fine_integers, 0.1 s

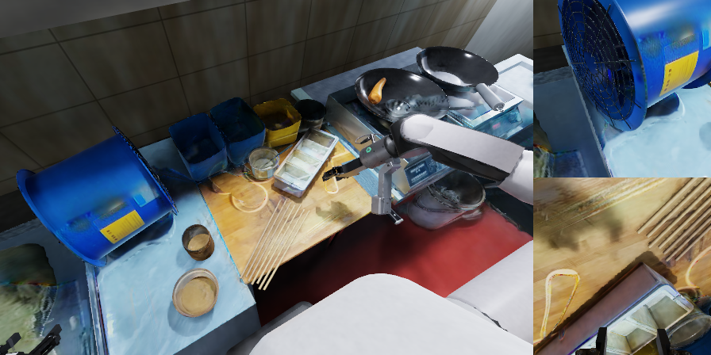R 396 -336 142, 42 24 -87, 22 91 35, 45. L 361 433 184, 73 -30 -61, -36 -93 3, 70. Camera 113 58 746, 51 -29 -81, -49 -87 0
39586,-33628,14154,4130,26772,4317,4507,36071,43316,18380,26211,-4698,12791,7040

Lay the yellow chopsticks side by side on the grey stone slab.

39488,-34107,13801,4121,26799,4303,4592,36071,43316,18380,26211,-4698,12791,7040
